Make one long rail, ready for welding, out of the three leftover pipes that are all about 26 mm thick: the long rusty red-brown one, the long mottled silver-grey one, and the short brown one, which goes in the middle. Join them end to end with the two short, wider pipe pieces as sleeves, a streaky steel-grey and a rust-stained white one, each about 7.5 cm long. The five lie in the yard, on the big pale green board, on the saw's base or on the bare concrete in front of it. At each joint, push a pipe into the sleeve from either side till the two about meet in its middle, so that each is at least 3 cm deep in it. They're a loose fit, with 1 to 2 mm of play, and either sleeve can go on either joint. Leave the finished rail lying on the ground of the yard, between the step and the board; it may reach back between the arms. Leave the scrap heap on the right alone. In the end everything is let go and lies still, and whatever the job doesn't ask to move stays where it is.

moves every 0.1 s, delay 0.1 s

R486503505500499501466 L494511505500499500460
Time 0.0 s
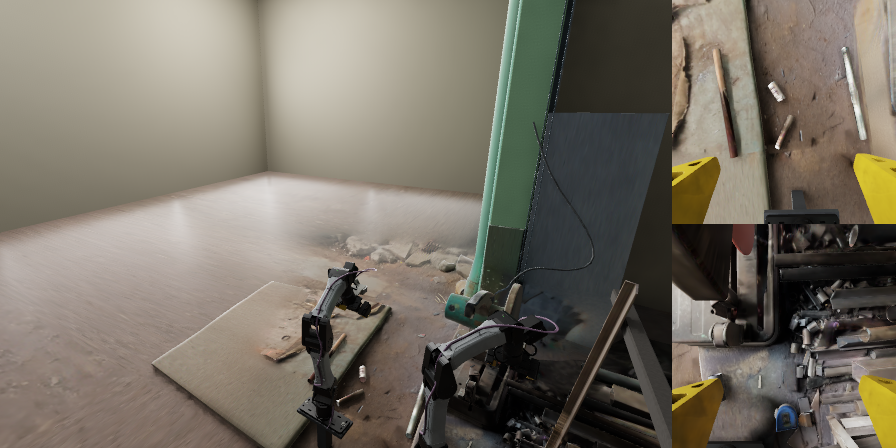C518 R648700493529586541583499444094 L526699578528588538583498444094

R472506511500498501466 L488522509499499501460
R460507516500496501482 L484530513499498501475
R466500512 L489518513502500499495
R468498511501499499500 L491515515505501498500
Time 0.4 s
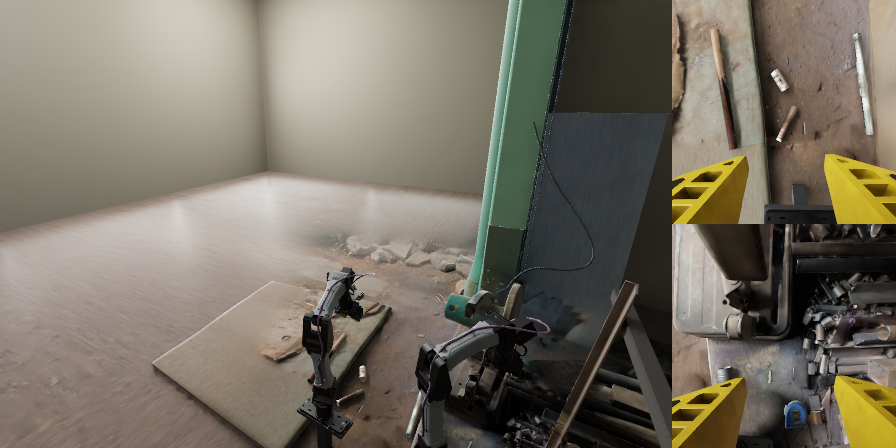C518 R638703497525587542586500448061 L521710579523592533585497448051

R468503512501500500500 L490516517506502497500
R462508516500499502500 L487523518505501498500
R470505512 L491516516505502498500
R472504513501501501500 L492515517505502498500
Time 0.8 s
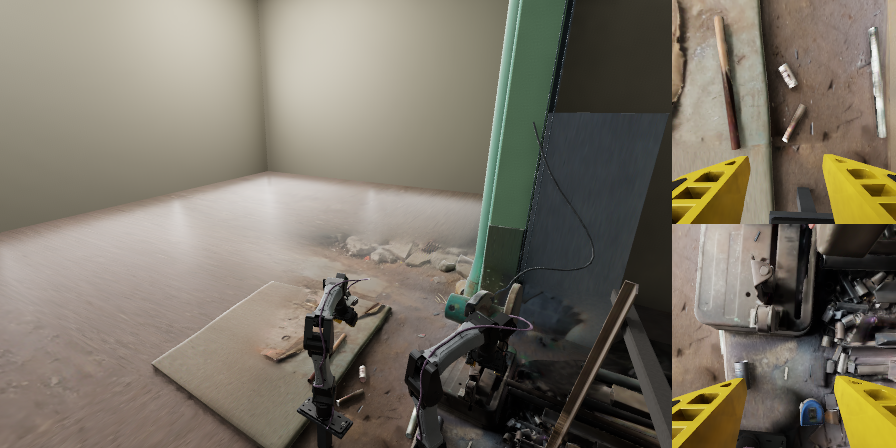C518 R627705502522588542588501452061 L516718582522592533586497450051

R472506515501501501500 L491517518505502498500
R466510520501499502500 L487524519504501499500
R474506514 L491519516504502499500
R477506516502502500500 L491519518504502499500
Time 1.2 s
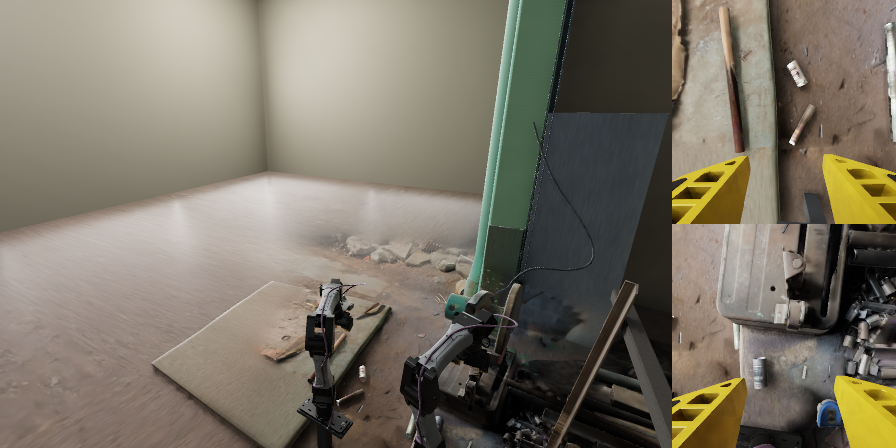C518 R616708507518588543590503457061 L512726586521592533587497451051

R477508520501502500500 L490522520504502499500
R472512526501500501500 L487529521502501499500
R481508519 L490523517
R485509520502504500500 L491522518503502499500
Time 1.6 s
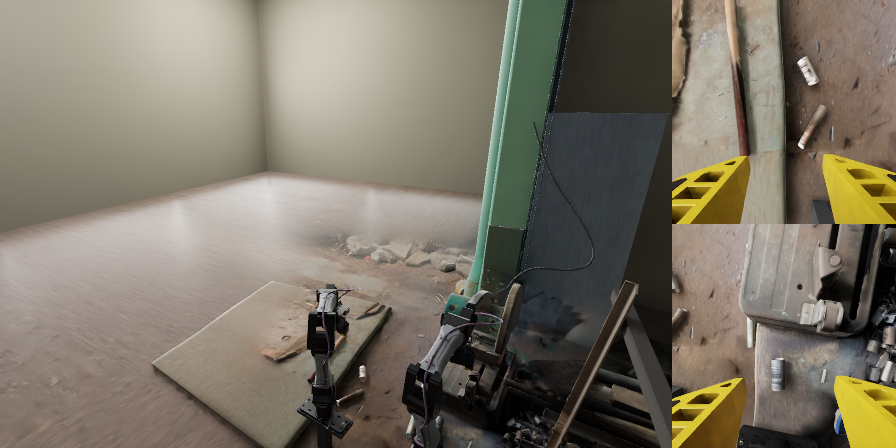C518 R607712514514589543592504461061 L507734589520592532588497453051

R484509525502503500500 L489522519504501499500
R478512531502501500500 L486528521503501499500
R485509525 L489523518
R489512526502503501500 L490523518503501499500
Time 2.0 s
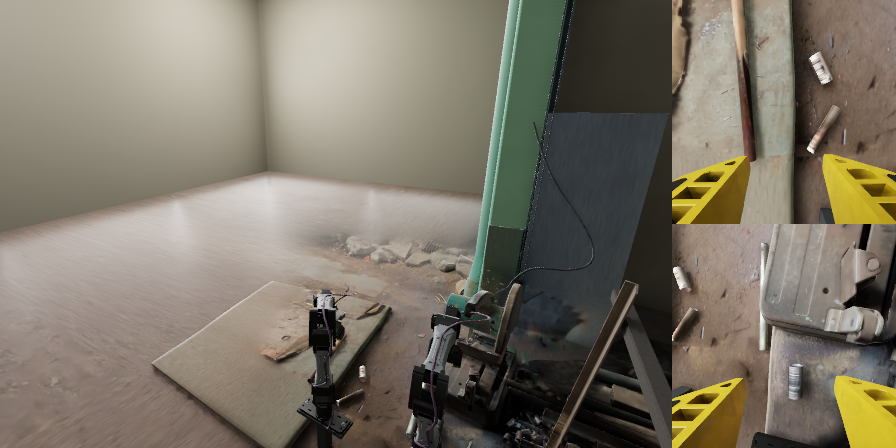C518 R599716522512589544593505463061 L502743593519593532589497454051

R489513529502503501500 L489523519503501499500
R483516536501501501500 L486529520
R487513529 L489523517
R488512529502501500500 L489523517503501499500
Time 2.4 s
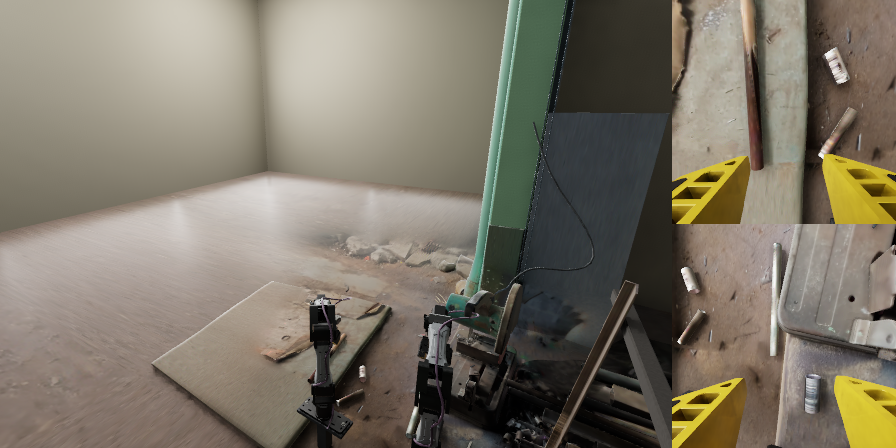C518 R593721531510590543593506465061 L498752597518593531590497456051

R488512530503501500500 L488523518503501499500
R483515536502499501500 L485529520502500500500
R487513529 L488525515
R487513530502500501500 L488525516
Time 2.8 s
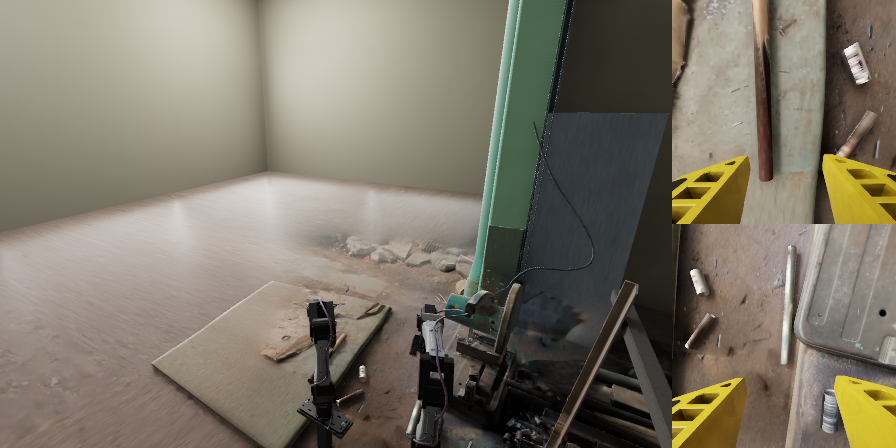C518 R588727540507590543594508467061 L493761601517594531590497458051

R485511532 L486525517503501500500
R481513537503499500500 L483531519502500500500
R486510531 L488526514
R487508533503500500500 L494514510
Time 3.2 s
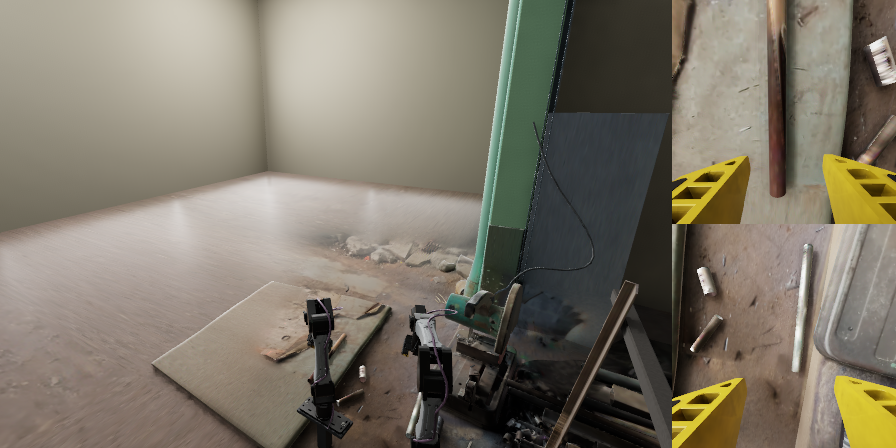C518 R582733548505591541595508470061 L488769604516594530591498459051

R486503536505500500500 L498503507503502499500
R482505542505499501500 L500500506503502499500
R485504534504499501500 L500500504
R485506533504499501500 L500501503
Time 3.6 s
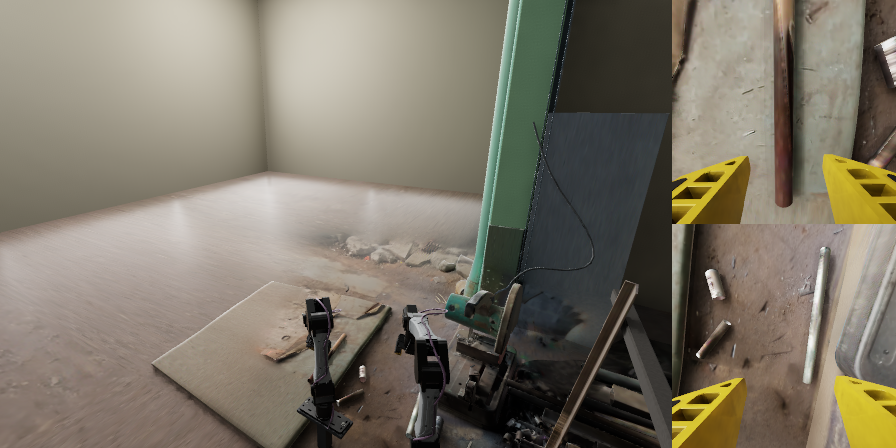C518 R576737557503591542596509472061 L488769606516594532591499459051

R483506535504499501500 L500501502
R479508541504498501500 L501501502
R483506534504498501500 L501501501
R483509532503498501500 L501501500
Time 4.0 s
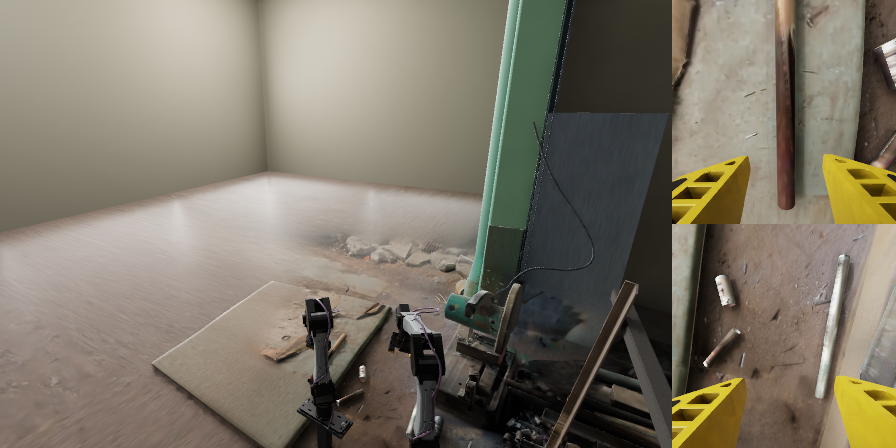C518 R571742566501591542596510475061 L488769606517593533591499458051

R482510532503498502500
R478512539504498502500
R481511531503498502500
R481514529502498503500
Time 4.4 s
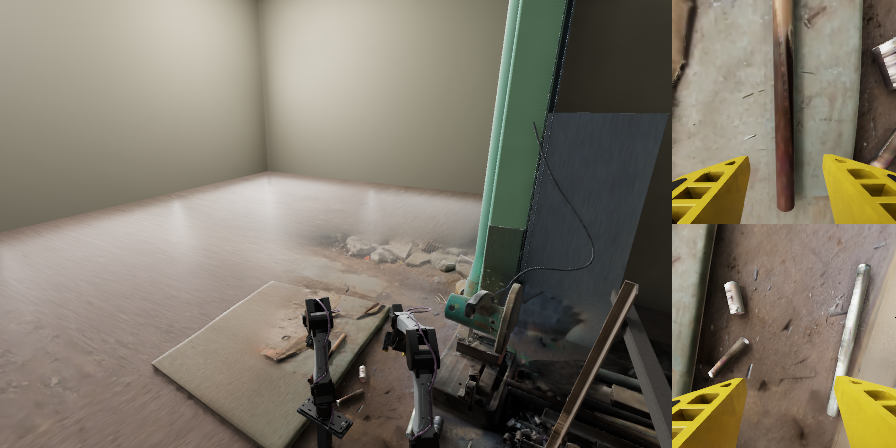C518 R565748575499591542597511478061 L488769606517593533590498457051

R480514530503498503500
R477517536503497503500
R479515529503497503500
R479518527502497503500
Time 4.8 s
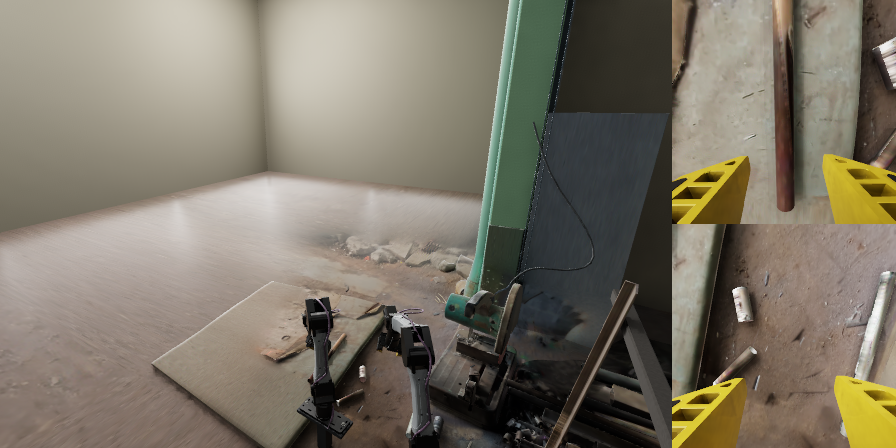C518 R560754583496591542597513481061 L488769606517593533590498457051

R479519527502497503500
R476521532503497503500
R480518526503497502500
R479521523502497503500
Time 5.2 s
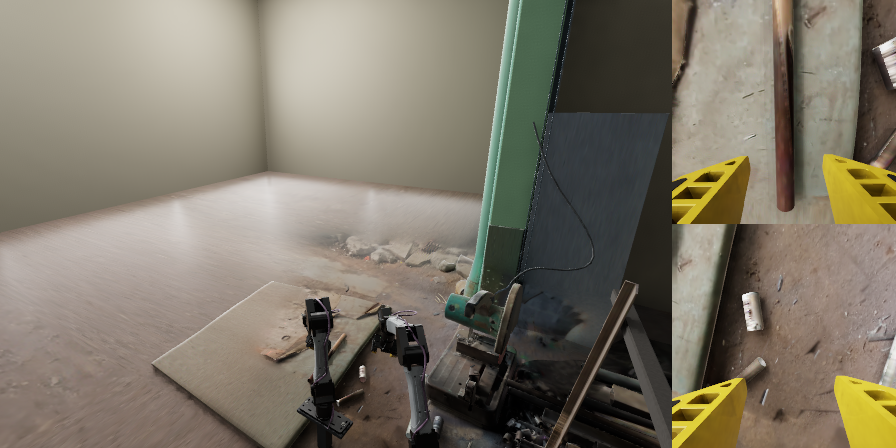C518 R554762590494590542598514484061 L488769606517593533590498457051

R479522525502497503500
R476525531503497503500
R480522524502497503500
R479524522501497503500
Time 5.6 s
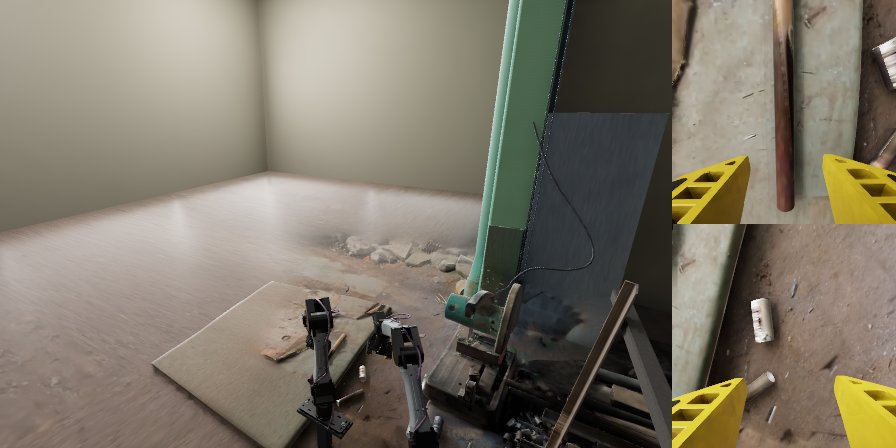C518 R549770596491590542598516487061 L488769606517593533590498457051

R478524523501497503500
R476525528502497503500
R479523520501497502500
R481523515500497502500
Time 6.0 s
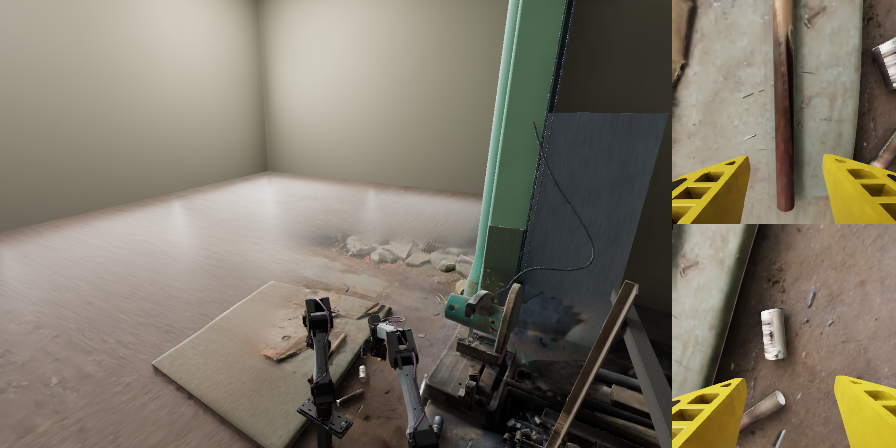C518 R544778603488590543598518490061 L488769606517593533590498457051

R484518514500498502500
R485515515501498502500
R487515511
R488515507
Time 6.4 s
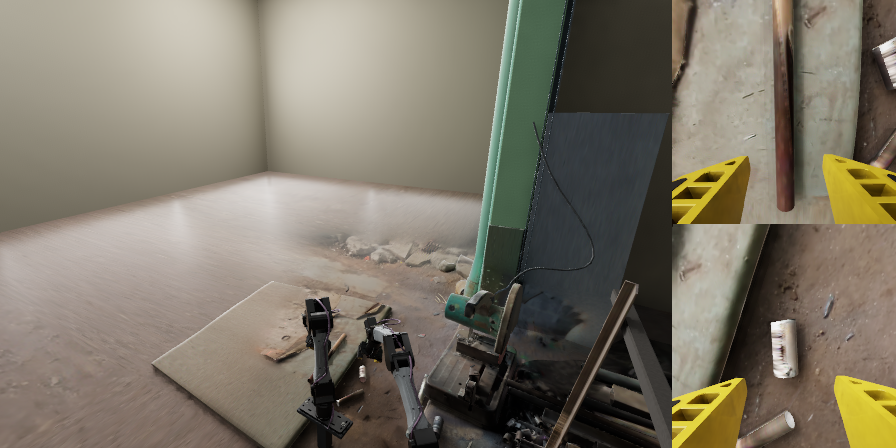C518 R540783607486589544598519492061 L488769606517593533590498457051

R489513505499498502500
R490512504
R491511503
R491511504
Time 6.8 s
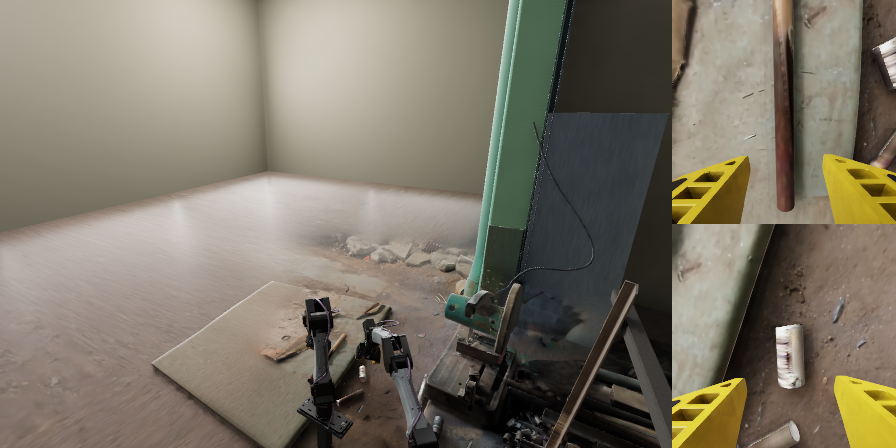C518 R539786609485589544598520493061 L488769606517593533590498457051

R490512504
R491511501
R493509499
R494507498
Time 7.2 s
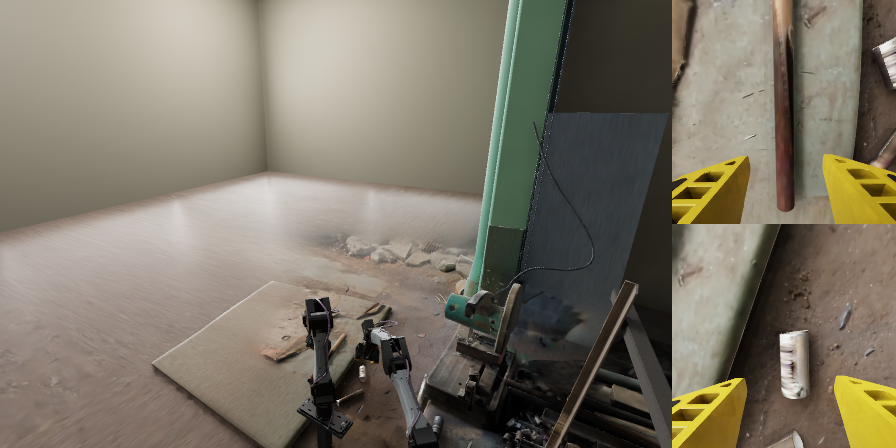C518 R537787610485588544598520494061 L488769606517593533590498457051

R495505499
R495505499
R495506498
R496506498
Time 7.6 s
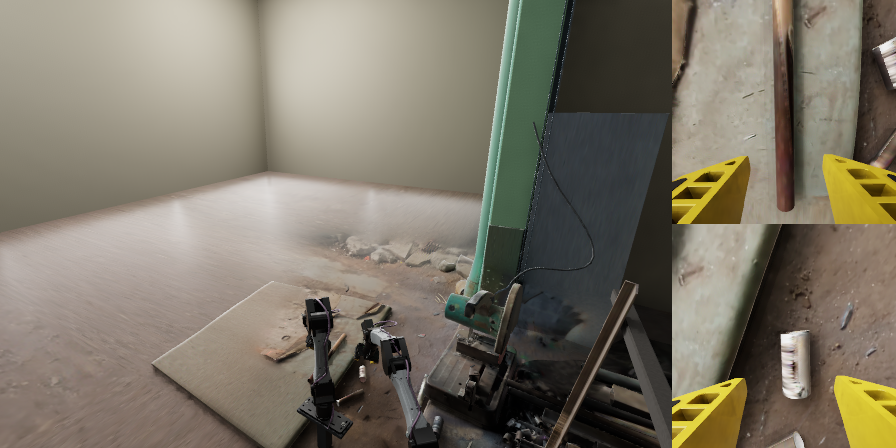C518 R537788611484588544598520494061 L488769606517593533590498457051

R497505498
R498502499
hold
R501498501
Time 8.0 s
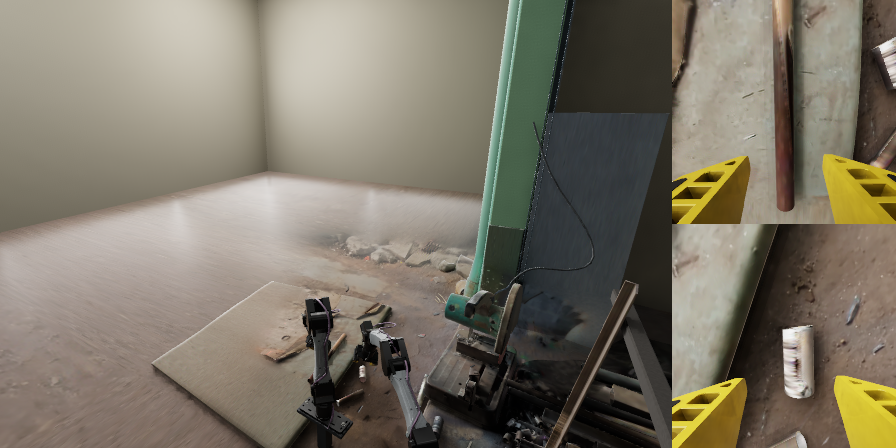C518 R536789610484589542598521494061 L488769606517593532590498457051

R501498501
R500498501
R501498501
R501498501
R500498501
R500498501
R500498501
R500498501
R500498501
R500498501
R500498501
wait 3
R502513503 L505511510
R503527507 L510521520
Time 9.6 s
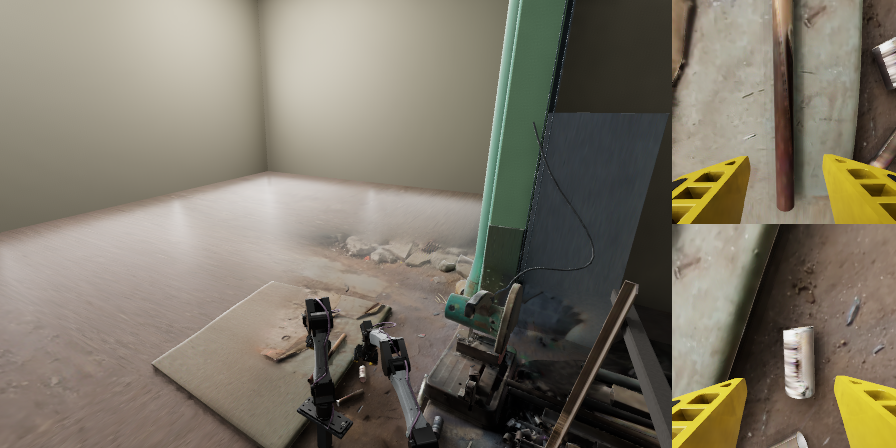C518 R536789611484589543598521494061 L488771606518593531591497458051

R504536508 L512525526
R502545505 L514525532504501500500
R500544500 L514521535506501500500
R498535502 L512519535507500500500
